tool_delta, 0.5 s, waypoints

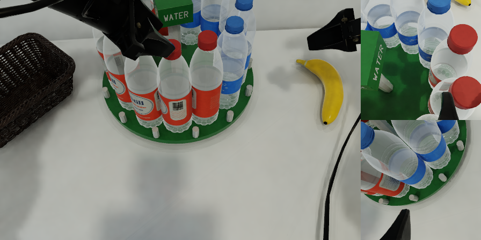R 231 336 359, -53 73 43, 83 34 44, 100. L -43 301 338, 63 74 23, 34 0 -94, 46. Camera 587, -3 84 54, 100 4 0

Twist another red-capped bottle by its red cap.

R500500500501500499500 L490498533481506522498
